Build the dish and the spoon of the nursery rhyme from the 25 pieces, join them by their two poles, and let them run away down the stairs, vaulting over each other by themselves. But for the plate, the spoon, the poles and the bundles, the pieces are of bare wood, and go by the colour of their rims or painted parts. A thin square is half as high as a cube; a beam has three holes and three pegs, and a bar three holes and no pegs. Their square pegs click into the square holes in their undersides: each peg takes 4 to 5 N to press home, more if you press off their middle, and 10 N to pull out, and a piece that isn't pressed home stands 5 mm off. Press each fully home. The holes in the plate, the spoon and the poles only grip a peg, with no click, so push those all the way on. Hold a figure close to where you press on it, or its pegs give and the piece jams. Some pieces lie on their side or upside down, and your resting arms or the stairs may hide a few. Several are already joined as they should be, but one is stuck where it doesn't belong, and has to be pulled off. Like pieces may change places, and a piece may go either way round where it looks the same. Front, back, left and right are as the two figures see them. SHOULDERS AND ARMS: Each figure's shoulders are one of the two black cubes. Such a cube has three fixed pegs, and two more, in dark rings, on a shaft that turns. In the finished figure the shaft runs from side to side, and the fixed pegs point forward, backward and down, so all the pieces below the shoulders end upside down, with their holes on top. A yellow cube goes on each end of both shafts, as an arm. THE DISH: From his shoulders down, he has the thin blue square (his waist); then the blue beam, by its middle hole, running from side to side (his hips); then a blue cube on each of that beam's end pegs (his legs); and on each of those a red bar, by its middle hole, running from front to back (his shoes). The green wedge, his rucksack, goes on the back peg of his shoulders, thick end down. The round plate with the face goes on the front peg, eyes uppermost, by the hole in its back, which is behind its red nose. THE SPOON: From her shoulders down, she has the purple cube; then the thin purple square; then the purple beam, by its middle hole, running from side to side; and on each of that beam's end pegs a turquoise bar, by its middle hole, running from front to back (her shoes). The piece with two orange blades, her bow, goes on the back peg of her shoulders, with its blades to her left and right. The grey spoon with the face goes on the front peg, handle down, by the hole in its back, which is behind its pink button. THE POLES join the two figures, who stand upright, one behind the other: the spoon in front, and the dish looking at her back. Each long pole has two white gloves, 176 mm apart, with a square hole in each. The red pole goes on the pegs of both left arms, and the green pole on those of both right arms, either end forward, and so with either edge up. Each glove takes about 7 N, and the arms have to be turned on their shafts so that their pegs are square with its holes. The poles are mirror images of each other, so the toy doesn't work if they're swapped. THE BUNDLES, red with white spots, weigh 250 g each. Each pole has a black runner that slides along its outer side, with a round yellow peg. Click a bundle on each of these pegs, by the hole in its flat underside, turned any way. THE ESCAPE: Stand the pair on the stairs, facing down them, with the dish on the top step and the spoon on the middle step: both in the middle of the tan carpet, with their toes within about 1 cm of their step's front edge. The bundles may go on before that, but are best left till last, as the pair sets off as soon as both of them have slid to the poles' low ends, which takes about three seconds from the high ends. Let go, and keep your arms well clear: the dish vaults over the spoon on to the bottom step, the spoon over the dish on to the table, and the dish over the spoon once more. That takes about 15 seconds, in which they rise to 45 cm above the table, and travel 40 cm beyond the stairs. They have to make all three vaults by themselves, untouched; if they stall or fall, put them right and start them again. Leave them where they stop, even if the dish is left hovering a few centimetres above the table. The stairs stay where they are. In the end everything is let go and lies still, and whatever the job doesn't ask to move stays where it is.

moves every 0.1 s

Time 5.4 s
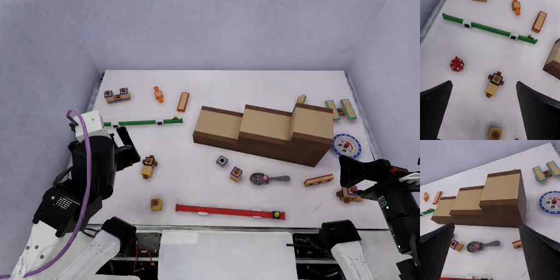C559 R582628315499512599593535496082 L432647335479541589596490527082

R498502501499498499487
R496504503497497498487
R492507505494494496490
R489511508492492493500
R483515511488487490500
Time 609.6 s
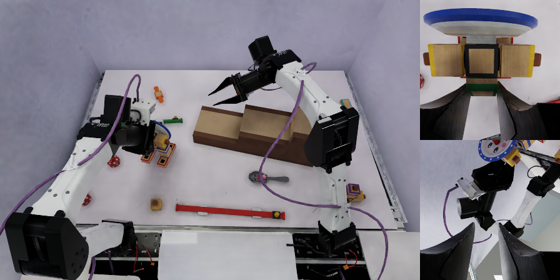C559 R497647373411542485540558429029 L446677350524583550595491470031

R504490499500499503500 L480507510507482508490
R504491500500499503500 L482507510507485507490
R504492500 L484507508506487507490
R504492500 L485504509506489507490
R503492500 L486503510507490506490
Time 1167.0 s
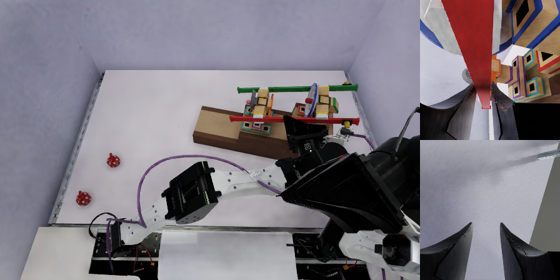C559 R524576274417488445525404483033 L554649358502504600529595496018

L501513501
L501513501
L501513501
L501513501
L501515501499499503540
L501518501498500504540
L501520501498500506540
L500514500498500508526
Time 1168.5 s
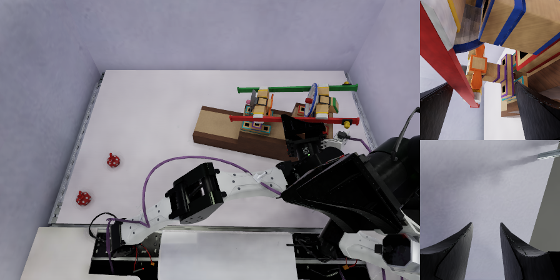C559 R524576274417488445525404483033 L555655359500505600531595496079

L499502479498501509500
L489493473497500505500
L481484467497501501500
L466473475496500495500
L453456487497498487500
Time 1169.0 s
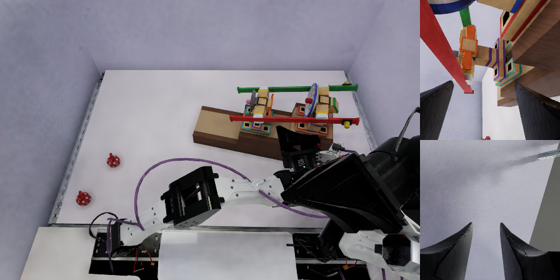C559 R524576274417488445525404483033 L550660351499508600531595493079

L444442500499495480500
L455445504500496483500
L456455507500496485500
L461469506499497489500
L456478505497497491500
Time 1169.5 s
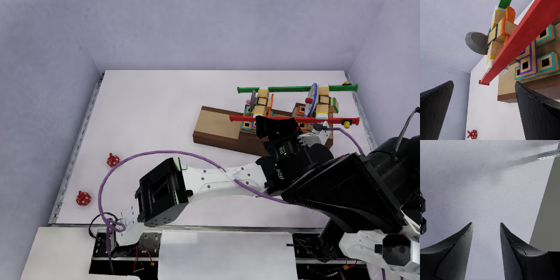C559 R524576274417488445525404483033 L536648354494509599552585495079

L451474507497496489500
L449469507498496487500
L446470506499495486500
L446475505499494487500
L449480504498494489500
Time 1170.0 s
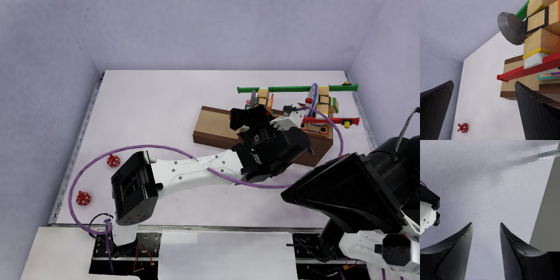C559 R524576274417488445525404483033 L519644359487512598567574500079

L449484504498494490500
L447487503498493490500
L447488501498494491500
L446487500499492490500
L445489499499492490500
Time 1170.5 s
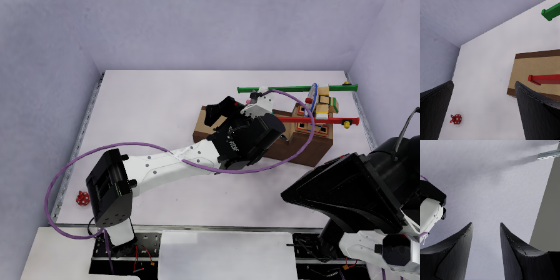C559 R524576274417488445525404483033 L502643363477515596577563508079

L448491498499492491500
L446494497498491492500
L446495496499490492500
L448497495498490492500
L446499493499490493500
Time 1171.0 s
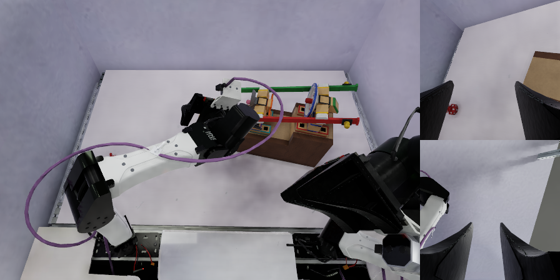C559 R524576274417488445525404483033 L485645366465518592583551521079

L447499492499490493500
L450500490499490494500
L462496491498493496500
L468496490498494497500
L472498489497496498500
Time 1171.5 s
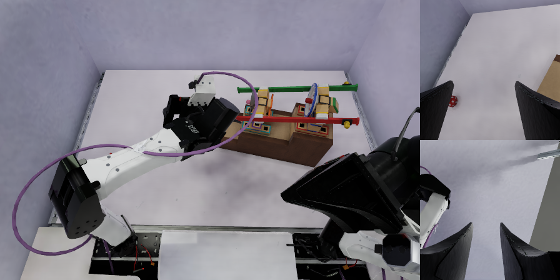C559 R524576274417488445525404483033 L471647367456521587585542533079

L471498488497496499500
L472497488497496500500
L476495488498497500500
L479494488497498501500
L480494489497498501500
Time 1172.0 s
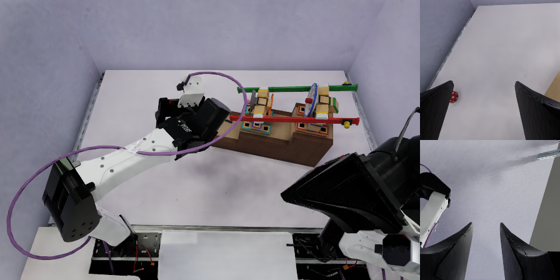C559 R524576274417488445525404483033 L465649366451523584584538538079

L480494489497498501500
L480494489497498501500
L482494489497499502500
L485493489497500502500
L488492490496501503500
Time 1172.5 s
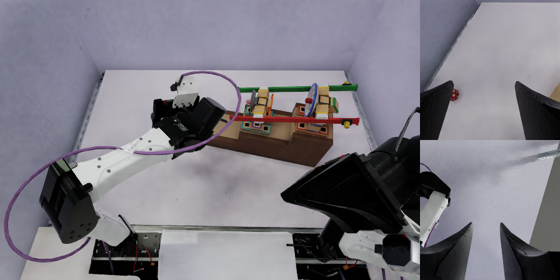C559 R524576274417488445525404483033 L462650366449523583584536541079

L489491490496501503500
L490491491496501503500
L490491491497501503500
L490490491497501503500
L491490491497501504500
L490490491497501504500
L490490491497501504500
L490490491497501504500
L490490491497501504500
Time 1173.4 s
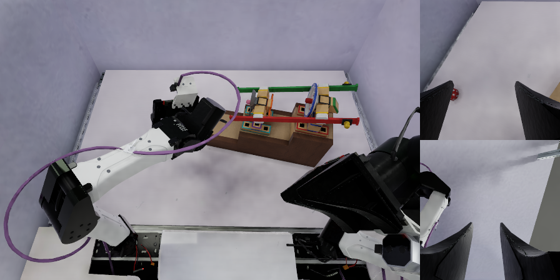C559 R524576274417488445525404483033 L462650366449524583584536541079

L490490491497501504500
L491491492497501503500
L493494494497501503500
L496499497497501503500
L499502498497501503500
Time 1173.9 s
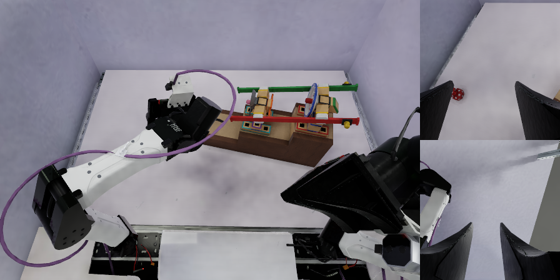C559 R524576274417488445525404483033 L459647364449524583584537541079

L500502499497501502500
L500502499498501502500
L500502499
hold
hold
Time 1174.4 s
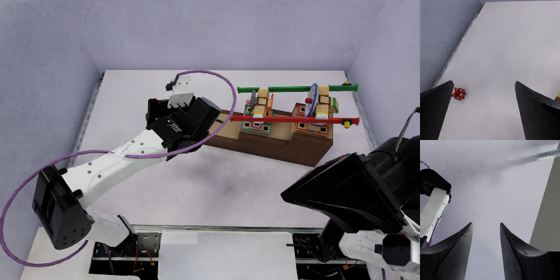C559 R524576274417488445525404483033 L459647363449524583583538540079

hold
hold
L487506498500496498500
L473510495501491495500
L465512493501488493500
L460514490502485491500
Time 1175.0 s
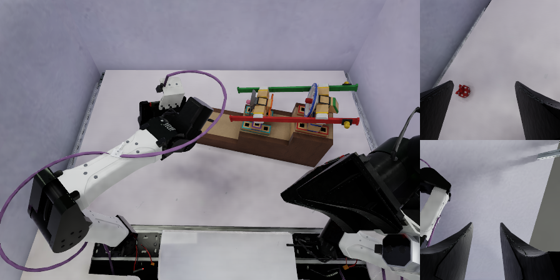C559 R524576274417488445525404483033 L451649363443525578580537547079

L461516488503485490500
L465518487502486491500
L465520485502485491500
L465520484503485491500
L468520485503486492500
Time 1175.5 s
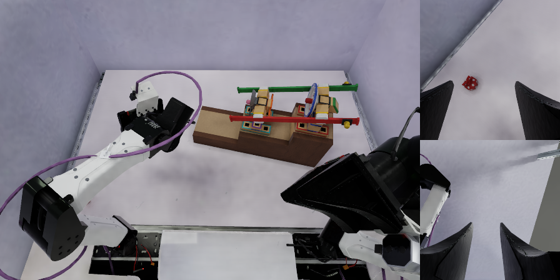C559 R524576274417488445525404483033 L436655358432530567573528562079

L467521482503485492500
L468521482504484491500
L472520483503485492500
L472522480503484492500
L472523478503484492500
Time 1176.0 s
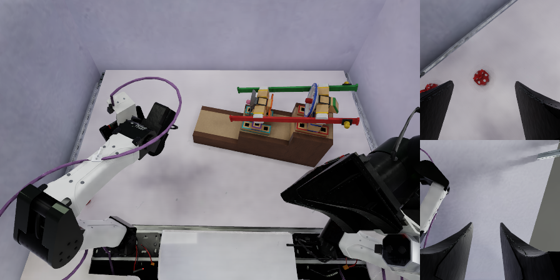C559 R524576274417488445525404483033 L424663352423535554562520576079

L475521479503485493500
L474522476503484493500
L475522475503483493500
L479521477502485494500
L478522474502483493500
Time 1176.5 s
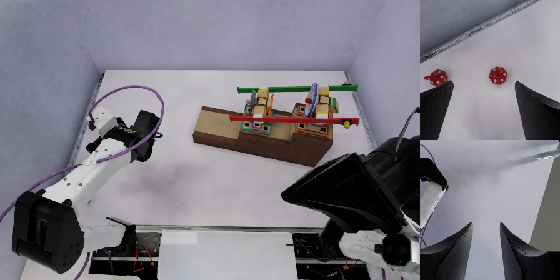C559 R524576274417488445525404483033 L413671344417540538547514587079

L479523472503483493500
L481520475502484494500
L481522471502483494500
L482522470503483494500
L485521473502485495500
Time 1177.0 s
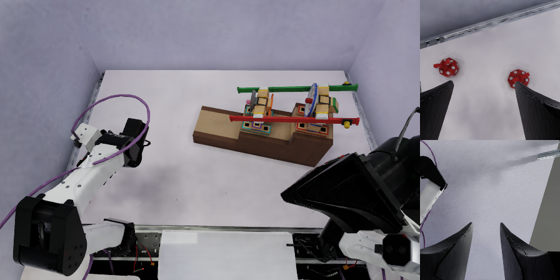C559 R524576274417488445525404483033 L405678334413545522528508596079

L485521470502484495500
L486521470502482495500
L488519472501484496500
L489519471501484496500
L491517473502486497500
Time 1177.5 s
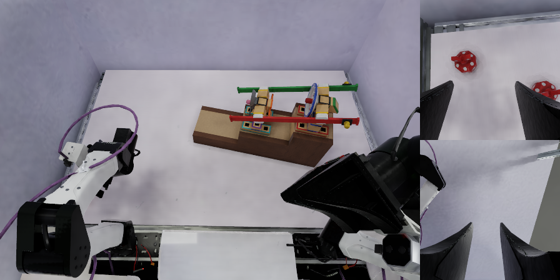C559 R524576274417488445525404483033 L399686324413550506509505599079

L490517473501486497500
L492514478501488497500
L493512484501491498500
L493510489501493499500
L493509491501495499500
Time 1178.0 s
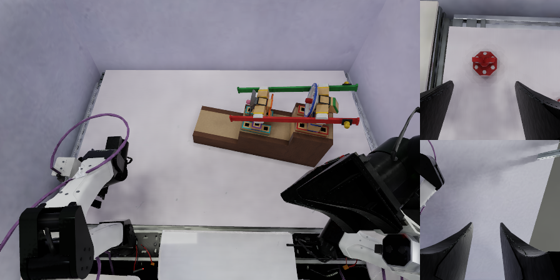C559 R524576274417488445525404483033 L395690316415552494496504600079

L494508494501496499500
L495507495501497499500
L496506496
L494506497
L493506498499499500500
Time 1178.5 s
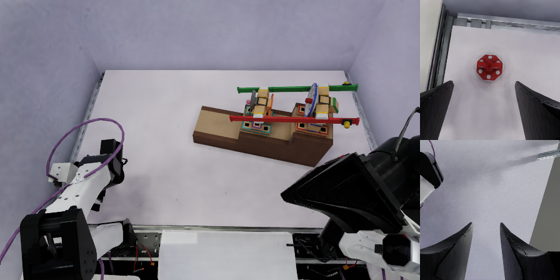C559 R524576274417488445525404483033 L393693314416553492492502600079

L495504499
L497503500
L499502501
hold
L500502499
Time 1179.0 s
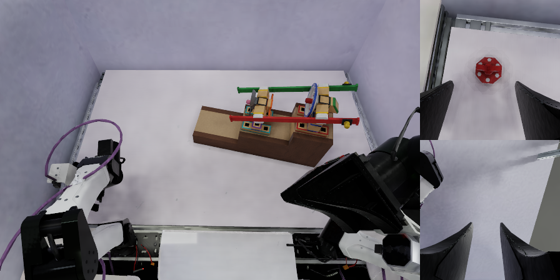C559 R524576274417488445525404483033 L392693314415553492492501600079

L500502498
L500502498
L500502498
L500502498
L500502498
L500502498
L500502498
L500502498
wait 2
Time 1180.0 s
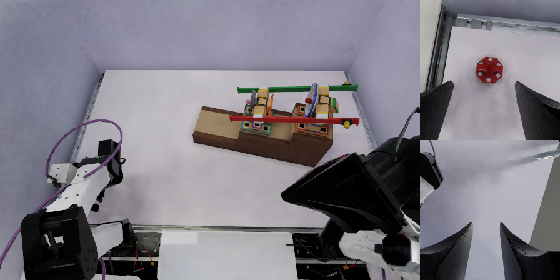C559 R524576274417488445525404483033 L392694314416553492492502600079

hold
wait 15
L500505502500502499500
L501511504500504498500
L502516505501506496500
L503519508502507495500
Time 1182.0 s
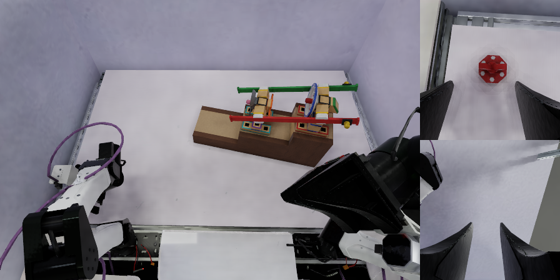C559 R524576274417488445525404483033 L392697313416554492495506600079

L502513510504506496500
L500507511505504497500
L499502511505502499500
L498501509505501499500
L494504507504501499500
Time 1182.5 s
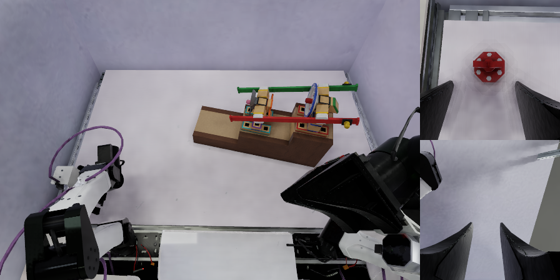C559 R524576274417488445525404483033 L392700314417556495498506600079

L490507505504501499500
L492506505504501499500
L492505509504502500500
L492504512505503500500
L491504510505502500500
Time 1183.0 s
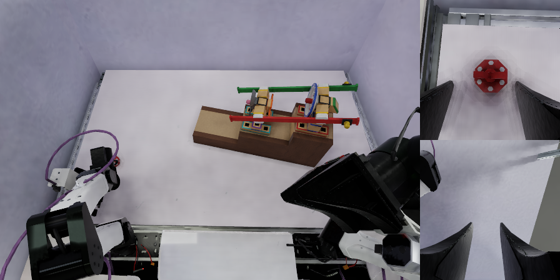C559 R524576274417488445525404483033 L389702313418556494497506600079

L493505508504502500500
L493504509504502500500
L493504510504502500500
L494504509504502500500
L495503509504502500500
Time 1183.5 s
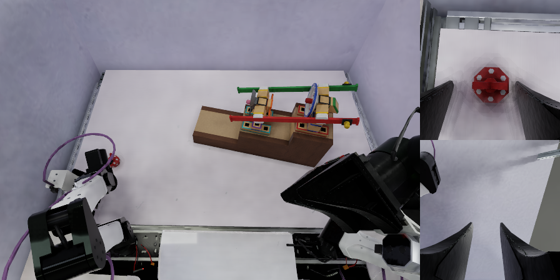C559 R524576274417488445525404483033 L386704313418556494497506600079

L495502509504502500500
L497502508504502499500
L498502507503502499500
L500502507503502499500
L501502506503502499500
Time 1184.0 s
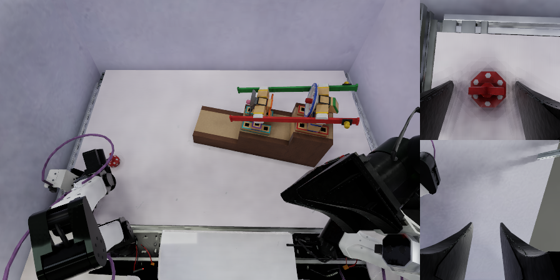C559 R524576274417488445525404483033 L385704314417556495498505600079

L501502506503501499500
L501502505503501499500
L501502505503501499500
L501502505503501499500
L501502505503501499500
L501502505503501499500
L501502505503501499500
L501502505
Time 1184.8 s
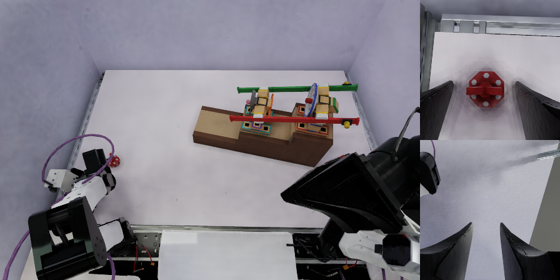C559 R524576274417488445525404483033 L385705315417556496498503600079

L501501504
L501501502
L501501502
L501501502
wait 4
L501501501500501499460
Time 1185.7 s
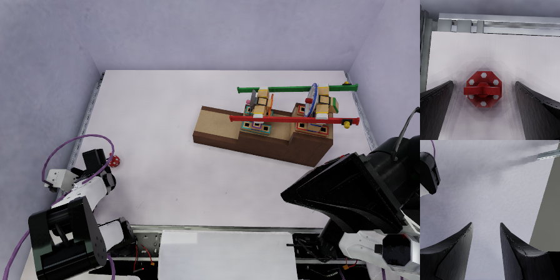C559 R524576274417488445525404483033 L385705315418557498498502600074

L501501501500501499460
L501500500499500500460
L500500497498500500460
L500500497498500500460
L500500497498500500460
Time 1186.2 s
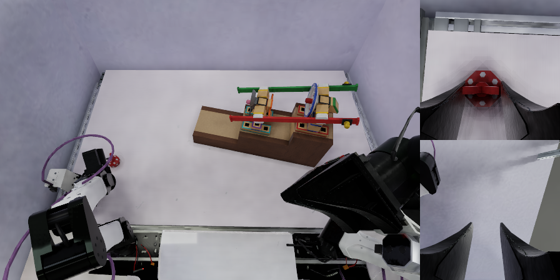C559 R524576274417488445525404483033 L385705316418557499499501600042

L500500498
L500500498
L500500498
L500500498
L500500498
L500500498
L500500498
L500500498
L500500498
L500500498
L500500498
L500500498
L500500498
R496502504499502500531 L500496498
R493505508498503500531 L500493498
R487512516496507500523 L502485500499501499490
R480519525494511499500 L504477503499501498490
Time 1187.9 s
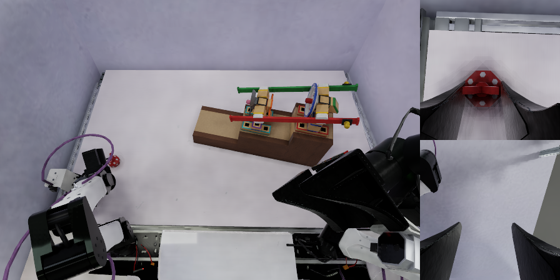C559 R523578276416488448523404485064 L386705315419558498499503600042

R476525531493515499500 L512473512500504494490
R476525533493518500500 L517470523502506492490
R478523531495517500500 L518471529505506492490
R480524531496519500500 L524475528505506490490
R482524531497519500500 L528480524504505488490
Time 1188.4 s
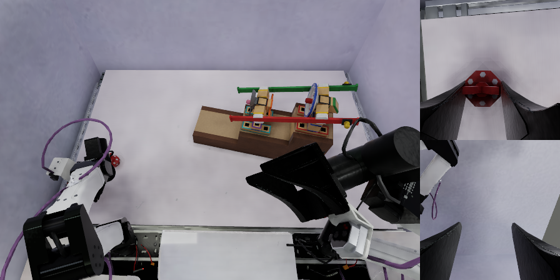C559 R514589287408487464517402491064 L393699320427569502510507599042

R483524529497518500500 L528483521503504488490
R484527531498519499500 L532484521503503487490
R486526531499520500500 L534484520502503486490
R488522528501518500500 L533484518502503487490
R489524529501519500500 L536483517502502485490
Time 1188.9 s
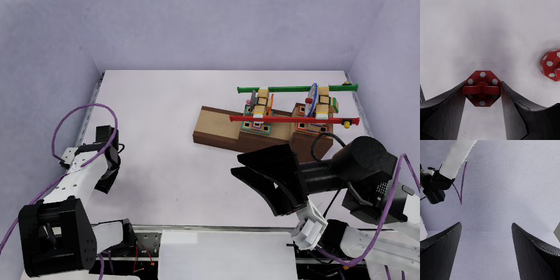C559 R508603297402492484509401494064 L406697326441581505520509598042

R490523530502520500500 L540483515501501484490
R491522526503518500500 L537484513501501486490
R491524527503518500500 L540483513500500485490
R493523527503519500500 L542483510500500484490
R494519524503517501500 L539483508499499485490
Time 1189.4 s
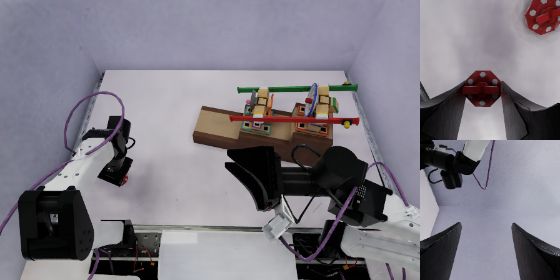C559 R505616306400499505501400494064 L421694329458591504527509596042

R496520523503517500500 L542483508499499484490
R498519524504518500500 L545482506498498482490
R500517521504517501500 L542483506498498484490
R501519520503517500500 L545481506498498482490
R503520520502518500500 L547481505497498482490
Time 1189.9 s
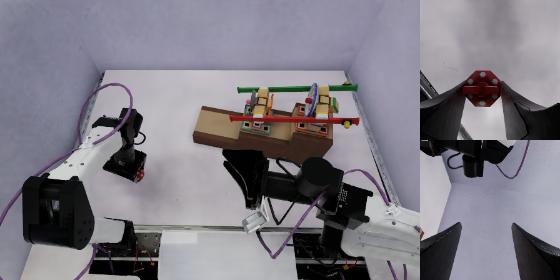C559 R504629314403507523492400495064 L436692331475597499531509595042

R503515518502516501500 L544481504497498483490
R506518517501517501500 L547480504497498482490
R507519516501518501500 L548479503496497481490
R508517514500516502500 L545479502496497482490
R510519513499517502500 L548478503496497481490
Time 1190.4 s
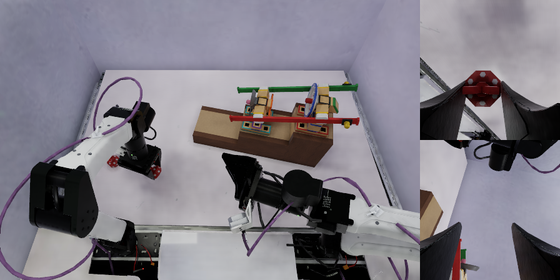C559 R505643319410516541481402498064 L451689332494599492534509594042

R513517514498518503500 L550477503496497480490
R512515511498517504500 L547477502496497481490
R513518511497518503500 L549475503496497479490
R515520512497519504500 L551473503495497478490
R514516511497517505500 L548473503495497480490
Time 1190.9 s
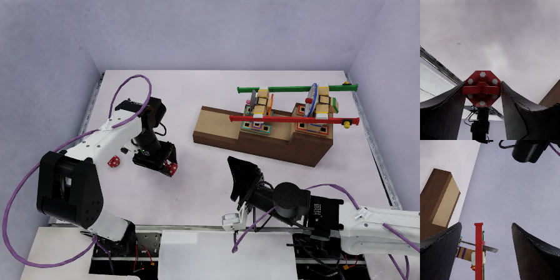C559 R510655322421523557476403505064 L466685333512598486536509593042

R511513512498516505500 L551471504495498478490
R507509513499514506500 L553470503495498477490
R503503511499511507500 L548470502495498479490
R499500510500508508500 L551468503495498477490
R495494509500505508500 L553465504495498475490
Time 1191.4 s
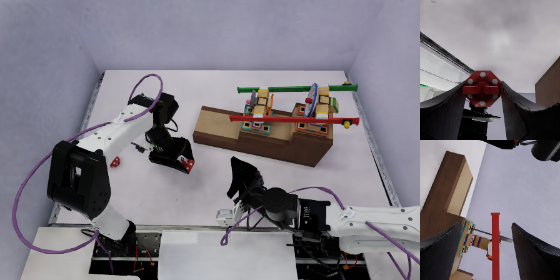C559 R512662325430526567474404510064 L480681333529593479539509592042

R494490507501503509500 L548466505495498477490
R496489505500501508500 L549465505496498476490
R497486503501501509500 L547464505496499477490
R498486503501501509500 L545464505496499477490
R498486501501500508500 L539465505497499479490
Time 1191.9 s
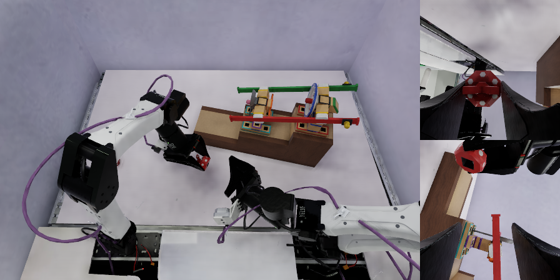C559 R511662326430524568476404510064 L493677334544586473541508591042

R498488501500500507500 L534466504497499481490
R499490501500500507500 L530467503498499482490
R498490501500500507500 L529467503498499483490
R498490501500500506500 L527468502498499484490
R499490501500500506500 L525469502498499485490
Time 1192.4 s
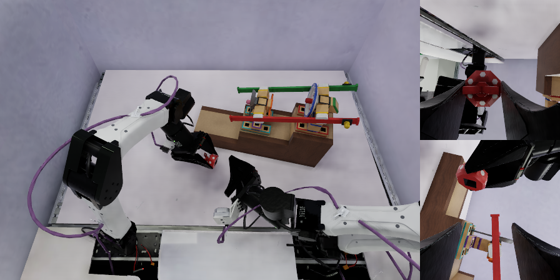C559 R511662326430524568476403510064 L498675334551581470542507590042

R499490501500500506500 L521470502499499486490
R499490501500500506500 L521470502499499486490
R499490501500500506500 L521470502498499486490
R499490501500500506500 L522470502498499486490
R498490501500500506500 L520471502499499487490
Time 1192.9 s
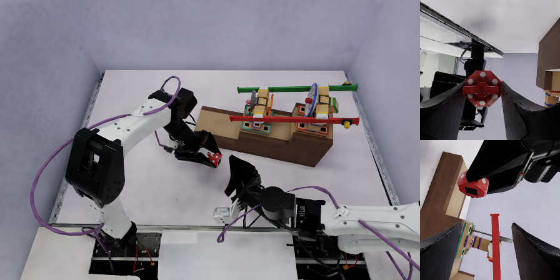C559 R511662327430523568477403510064 L501673334554578468543507590042

R498491500500500506500 L517472501499499488490
R498493499500500504500 L515472501500499489490
R499495499500500503500 L514472501500499489490
R499496499 L514473501500499489490
R499496499 L514473501500499489490
R499496499 L514473501500499489490
R499496499 L514473501500499489490
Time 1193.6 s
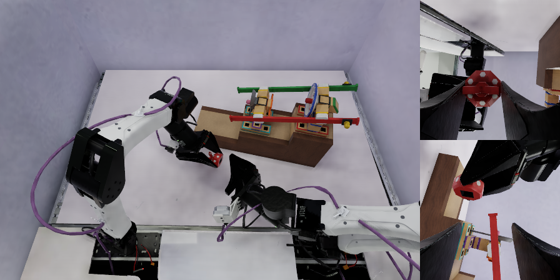C559 R511661327430521568480403510064 L502673334555577468543506590042

R499496499 L514473501499499489490
R499497499 L512474501499499490490
R500497500 L511477500499499491490
R500498500 L510479500499499492490
R500498501 L509480499499499492490
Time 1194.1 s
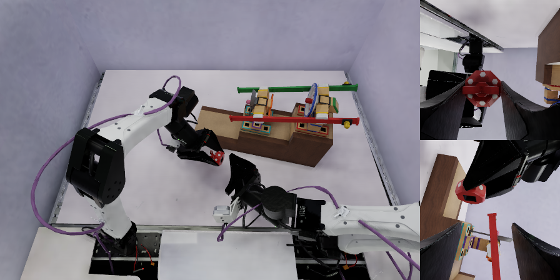C559 R510660327430521568481402510064 L503672335557576468543505590042

L509480499499499492490
L509480499499499492490
L509480499500499492490
L509480499500499492490
L509480499500500492490
L509480498499500492490
L508480498499500492490
L509480499500500492490
L509480499500500492490
L509480499500500492490
L509480499500500492490
L509480499500500492490
L509480499500500492490
L508481499500500493490
